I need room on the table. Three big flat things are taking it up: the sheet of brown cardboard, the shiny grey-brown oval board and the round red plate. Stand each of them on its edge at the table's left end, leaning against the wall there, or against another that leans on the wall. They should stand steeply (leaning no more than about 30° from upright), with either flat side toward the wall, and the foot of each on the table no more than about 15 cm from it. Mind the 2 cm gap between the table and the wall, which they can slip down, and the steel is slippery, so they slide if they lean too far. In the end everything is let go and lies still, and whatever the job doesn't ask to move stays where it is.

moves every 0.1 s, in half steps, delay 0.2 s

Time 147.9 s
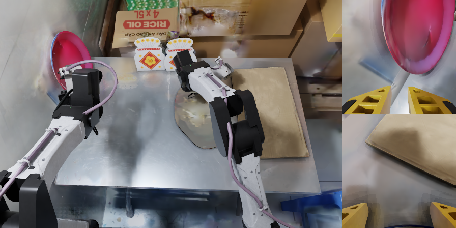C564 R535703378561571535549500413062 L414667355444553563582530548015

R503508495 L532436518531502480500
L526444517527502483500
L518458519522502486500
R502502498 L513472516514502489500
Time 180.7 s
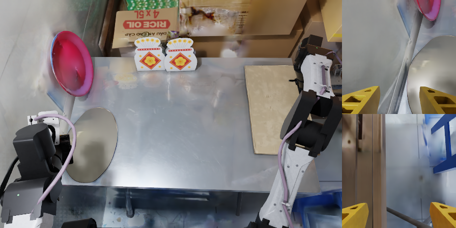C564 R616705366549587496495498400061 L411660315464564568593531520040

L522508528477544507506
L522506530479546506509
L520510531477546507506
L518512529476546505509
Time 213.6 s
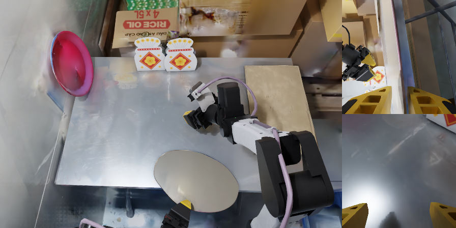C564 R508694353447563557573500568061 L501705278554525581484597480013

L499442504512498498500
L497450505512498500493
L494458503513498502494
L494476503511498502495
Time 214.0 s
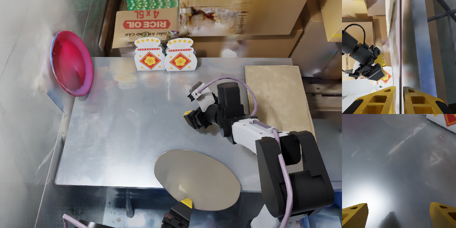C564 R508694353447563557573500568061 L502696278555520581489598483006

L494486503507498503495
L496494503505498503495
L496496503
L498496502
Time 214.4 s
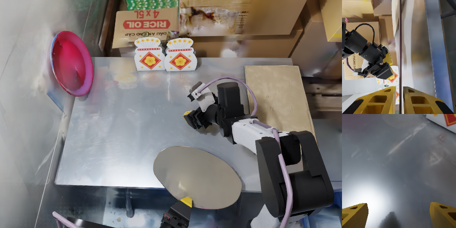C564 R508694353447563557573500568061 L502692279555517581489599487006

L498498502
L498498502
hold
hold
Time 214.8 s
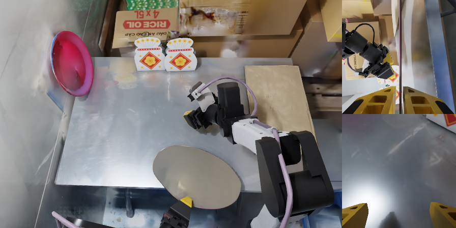C564 R508694353447563557573500568061 L502692279555517582488599488006

hold
hold
L489498508498494500495
L478496514496488499495
L456486527492478489495
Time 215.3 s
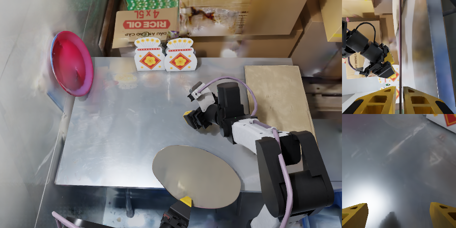C564 R508694353447563557573500568061 L501692279554517582488599488006

L439478540488468480495
L446480537490470478495
L443478540490468471495
L437480543491464475495
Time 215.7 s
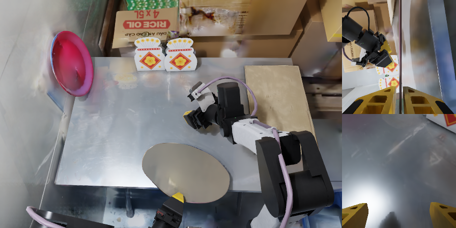C564 R508694353447563557573500568061 L494691282546520587485598485006

L441482540492468477495
L443474544492464469495
L440474546490460469495
L454476537493468475495
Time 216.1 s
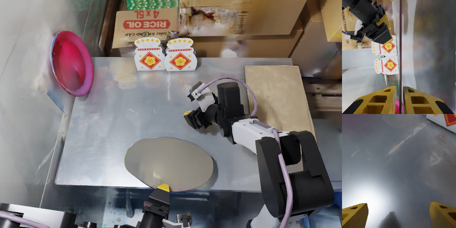C564 R508694353447563557573500568061 L485689289533521592493598480006

L470464534493466463495
L469462541492462467495
L460460546487456466495
L464458548485456462495
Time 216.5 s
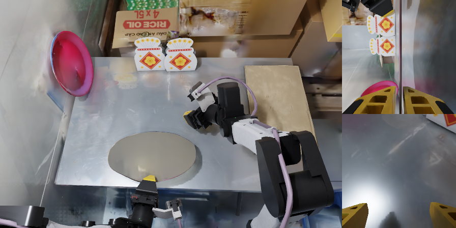C564 R508694353447563557573500568061 L474687295517524596500597476005

L470458545482458461495
L472460544482460461495
L473464540481460463495
L471464540479462465495
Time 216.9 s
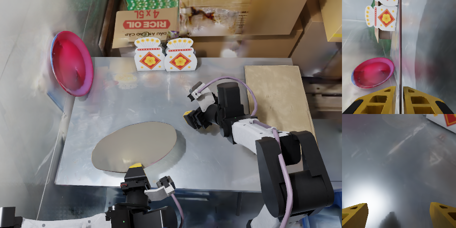C564 R508694353447563557573500568061 L465682303495530595515594471005

L473464538479462463495
L470462536479464463495
L470462534479466463495
L470462532479466463495
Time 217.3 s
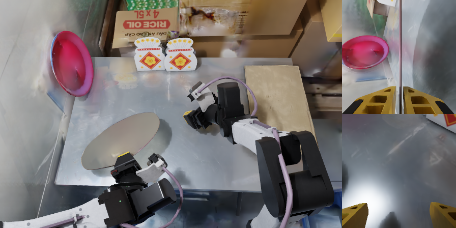C564 R508694353447563557573500568061 L458677309477542588533588466005

R496500499 L469460530479468463495
R491500498 L469460530479468463495
R462502491500492502500 L467460529479470463495
R434504484500484502500 L465462527477470464495
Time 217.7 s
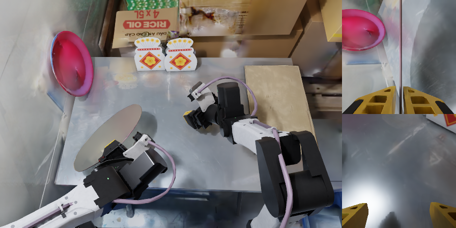C564 R508694353447563557573500568061 L450671314467556576552578466005

R440504485498484502500 L481476518483482473495
R432508487499484504500 L489482516485486474495
R426514484497482505500 L487484515483488477495
R408522475494478503500 L477476519481484475495
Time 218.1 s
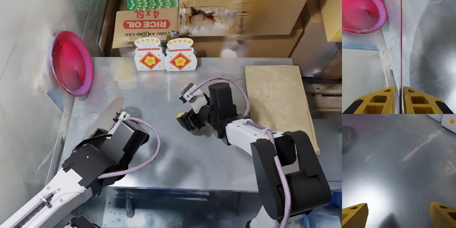C564 R501693352443562554569499573061 L443666318464567565568566469005

R430526477493482503500 L489480514486490480495
R433528478493484503500 L489484514486490480495
R424526478493482503500 L484486513484490479495
R407526471493478503500 L475480519483486477495
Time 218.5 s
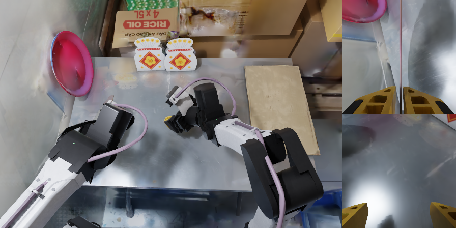C564 R490693350438561549561498579061 L438663319465575556577557471005

R430526475493484503500 L489482516488492482495
R432528475493484503500 L489486516486492480495
R426530474493482503500 L482490514484490479495
R408530469493478503500 L475488517483486475495
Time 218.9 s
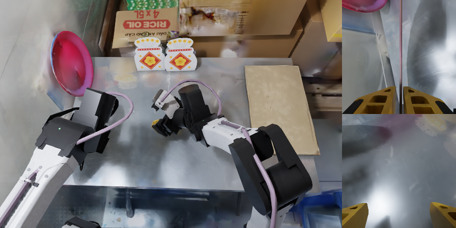C564 R479693347433560543553498585061 L433661321466582547583549475005

R430528473491484504500 L489490514488492480495
R432528473491484504500 L491492516488494478495
R425528470493482503500 L485492515487492476495
R409532463493478503500 L475492517485488474495
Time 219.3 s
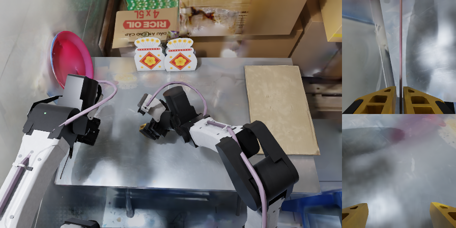C564 R468694344429560537545498589061 L428660322469588537589540479005

R430532465491482504500 L489492514490492480495
R432532466491482504500 L491496516490492478495
R426532465493482503500 L485496515489490474495
R411532460493478503500 L473496517486486472495
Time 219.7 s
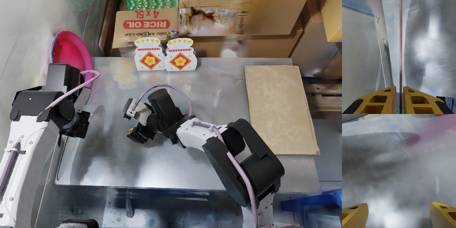C564 R456695341425559530536498593061 L423660324474592528594531483005

R432532462492482502500 L487496515492492477495
R434534464492484502500 L491498514493494477495
R430536463492482502500 L486498513493494477495
R414540456492478502500 L478500514493492475495
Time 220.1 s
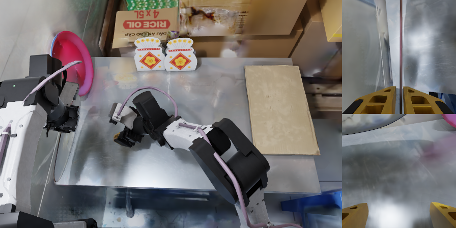C564 R445695337421557524527498596061 L418660325480596520597522490005

R435540458490482500500 L489500514496496480495
R443540458490484500500 L494500511499500484495
R450540463492486500500 L496498511499502486495
R448540463492486500500 L492500510500500488495
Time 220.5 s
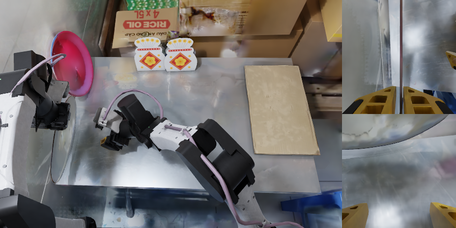C564 R434695334418555517519497598061 L413661325486598516599515494005

R452542460491486498500 L494502509500500490495
R459542465491486498500 L496500509500500490495
R470540469491490498500 L498500511500502490495
R474542470491490498500 L498500511500502492495
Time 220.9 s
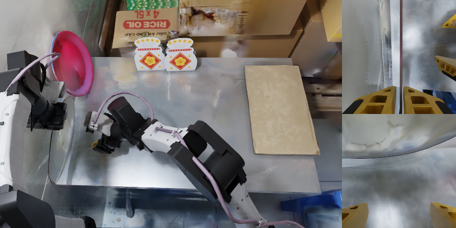C564 R426696331416553513514497599061 L411661325488598515599513495005

R476542472491490496500 L500498512500502492495
R476542472491490496500 L500498512502502491495
R478542472493490495500 L500498512502500491495
R478542470493490497500 L500498512502500491495
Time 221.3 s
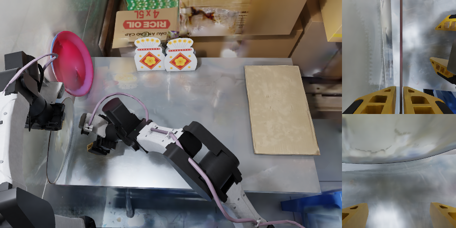C564 R423696330416553511511497599061 L410662325488598514599513494005

R480544471493492495500 L500498512502500491495
R485544474491492496500 L502498512502500491495
R490540478493494495500 L504498511502500491495
R494540479493494495500 L505498513502502491495
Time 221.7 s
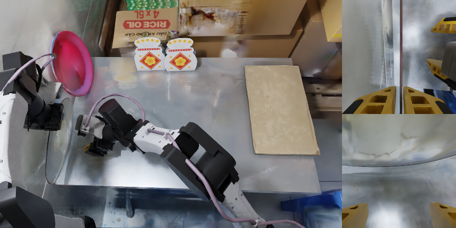C564 R420696329415552509509497600061 L409662325488598514599513495005

R494542479493494495500 L505498513502502491495
R494542479493494495500 L504498511503500493495
R496536480493496495500 L503496506
R497520486 L503498504
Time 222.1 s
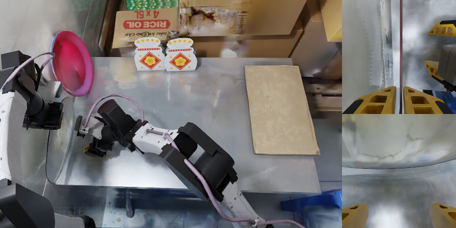C564 R420698328416553508508498600061 L409662326490599514599511494005

R499506494
hold
hold
hold
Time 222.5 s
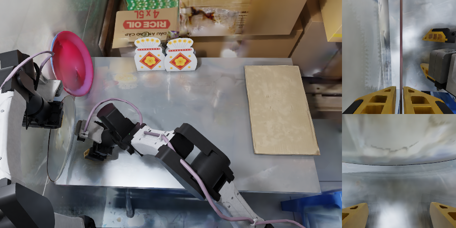C564 R419701326416554505506500600061 L410662327492599515599509494005

R496508499 L498504500
R491512496 L498510500
R487514494 L496514499
R483508495 L497520494
R480502502 L498524490
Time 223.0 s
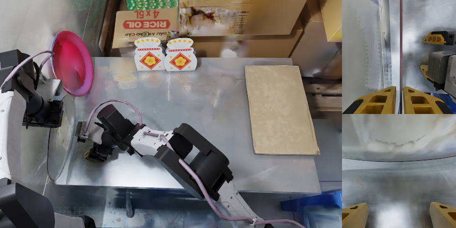C564 R419703325417555504506501600061 L409662328492598517599509495005

R483498505 L502526487494502499495
R485500507 L501526485494502499495
R485502507 L501528485494502499495
R487504505 L501526485494500499495
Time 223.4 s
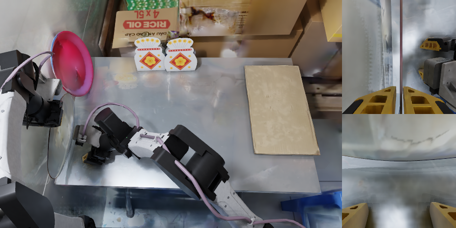C564 R417705324416555503504501600061 L409663329491598518599510495005

R491504506 L503520485494500499495
R495504505 L503516485
R497504507 L504516487
R497504507 L502516487
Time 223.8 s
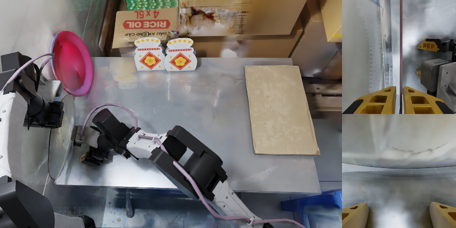C564 R415705323416554503504500600061 L409664328491598517599510495005

R497504507 L502516487
R497504507 L502512489
R499504506 L500506492
R501504504 L499502496
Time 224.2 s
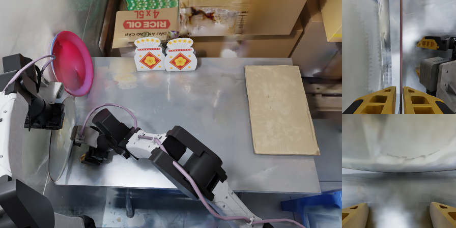C564 R415705324416554504505500600061 L409666327492598516599509495005

R501504504 L499502496
R501502504 L499502496
R502504502 L499502496
hold
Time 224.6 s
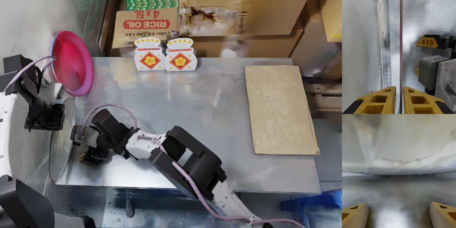C564 R414705324416554505506500600061 L409666327492598515599509495005

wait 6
L500504498
L502508498
L502508498
L500508500
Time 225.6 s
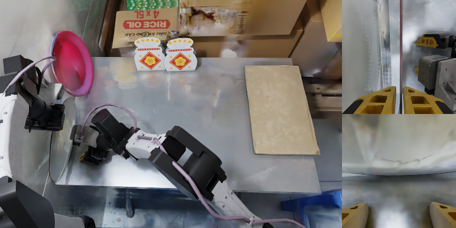C564 R414705324416554505506500600061 L409666327492598516599509494005

L500508500
L500508500
L500508500
L500508500
L500508500
L500508500
L500508500
L500508500
L500508500
L500508500
L500508500
L500508500498500498514
L500508500498500500509
L492506502498500509511
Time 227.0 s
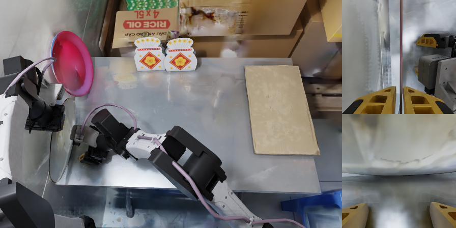C564 R414705324416554505506500600061 L409666327492598516599509495007

L483494509504500520500
L475490509504502530506
L471490506503500536500
R496502499 L469484506506502540505
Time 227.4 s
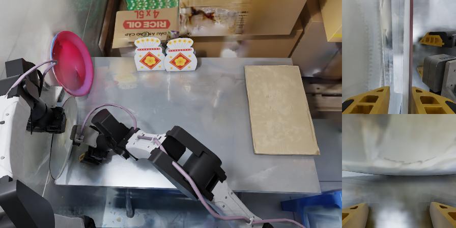C564 R414705324416554505506500600061 L407669326488598514599513495019

R490502500 L466480505506500542500
R480502502 L470474502508500539500
R472500501 L474468503509502535500
R471500499 L482468503509502527500
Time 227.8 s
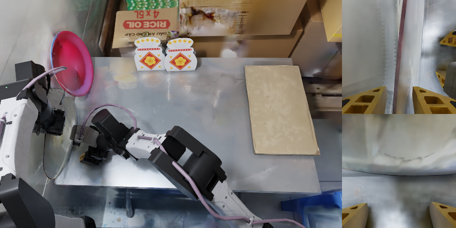C564 R414705324416554505506500600061 L402671327472595513595529494024

R473500497 L491468504507502517500
R473500497 L494468503509500513500
R471500496 L495468505508500511500
R475502495 L495468505508500511500
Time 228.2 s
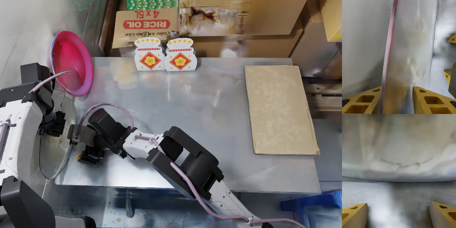C564 R412705325416554506506500600061 L400671326464592513592538493024

R475502495 L495468505508500511500
R473502495 L495472505508500509500
R476500494 L495478505507500505500
R482500493 L497484505505500503500
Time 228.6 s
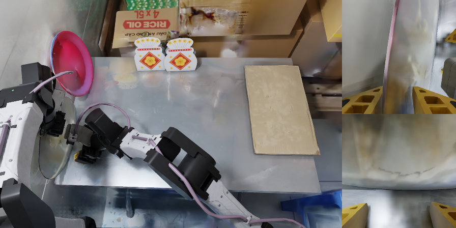C564 R409705325416554506506500600061 L400670326461591514591540493024

R486502492 L497488507
R486502492 L499490506
R486502492 L499492506
R489502494 L499494504
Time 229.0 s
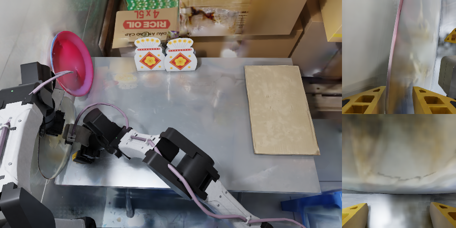C564 R408705325416554506507500600061 L400668327460590516591542493024

R491502494
R493502495
R497502496
hold
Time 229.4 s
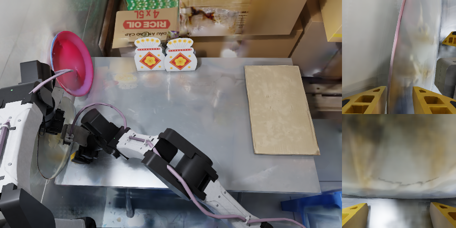C564 R407705325416554506507500600061 L400667327459590517590543493024

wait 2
L500496500
R498502498 L500490500
R498502498 L502482498
R496502499 L502478498
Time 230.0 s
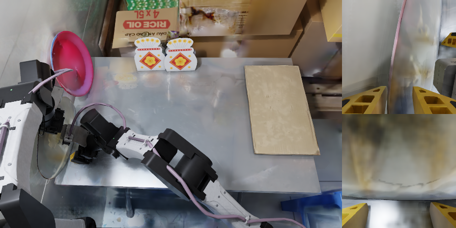C564 R407705325416554506507500600061 L400666328459590517590543494024

L502476498
L504476499499500496500
L514474497498500490500
L520476498497500486500
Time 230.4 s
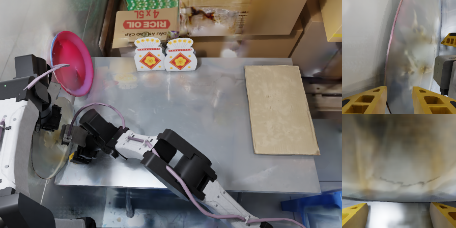C564 R406705325416554506506500600061 L400661328459589518590543494024

L525484501497500482500
L527496505496498480500
L527506505496498478500
L528512507494498481500
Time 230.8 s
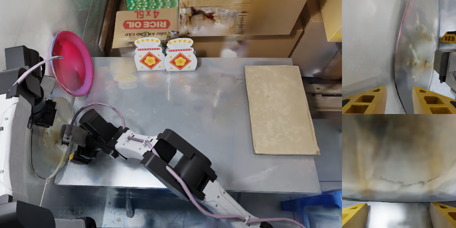C564 R406705325416554506506500600061 L401653327460590519591542494024

L528514507494500481500
L526514507494500481500
L525514505494500481500
L525516505495500483500
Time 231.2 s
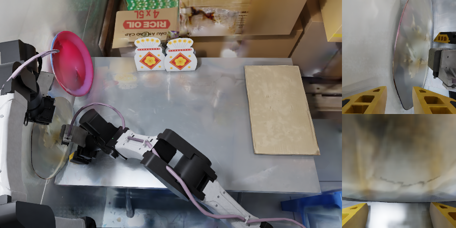C564 R406705325416554506506500600061 L403650327464591519593537495024

L522520506493500485500
L517524505493498487500
L515526505493498487500
L515526503491498487500
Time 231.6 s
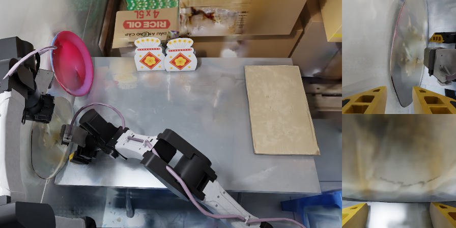C564 R406705325416554506506500600061 L404648327467592519594535495024

L515526505492500489500
L515526505494500489500
L513522504494500491500
L508516500497500493500
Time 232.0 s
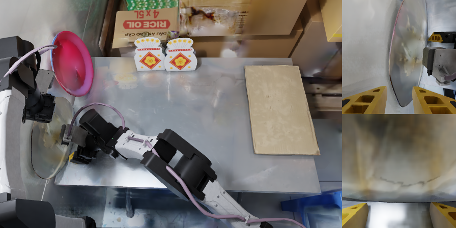C564 R406705325416554506506500600061 L404649327468593518594533495024

L506512499
L504508497
L501508496
L499506496
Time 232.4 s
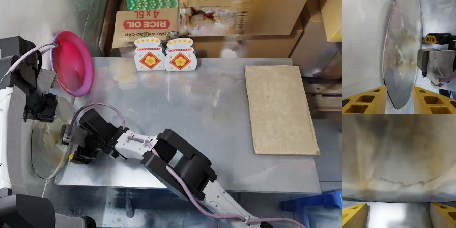C564 R406705325416554506506500600061 L406650328471594518595530495024

L499506496
L499504496
L500504498
hold
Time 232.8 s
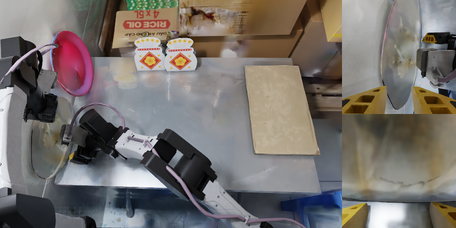C564 R406705325416554506506500600061 L406651327472594517595529495024

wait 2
R498502498
R496502499
R492502500
R488502500
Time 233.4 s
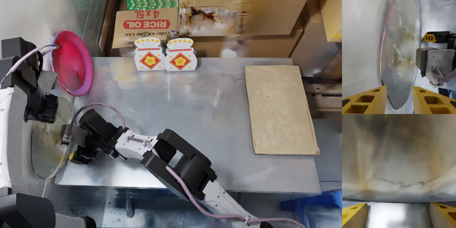C564 R406705325416554506506500600061 L406651327472595516595529494024

R486500501
R486500501
R490498500
R494498499
